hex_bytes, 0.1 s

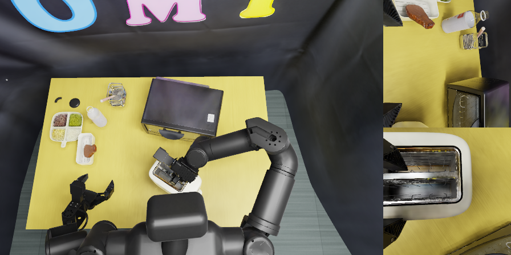R -51 1217 200, -13 99 10, 57 0 82, 73. L -378 1175 176, 21 62 76, 97 -2 -24, 108. Camera 1365, 0 95 32, 100 0 0

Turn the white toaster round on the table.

7EC8087F17D58038FFB49800800800800800800000
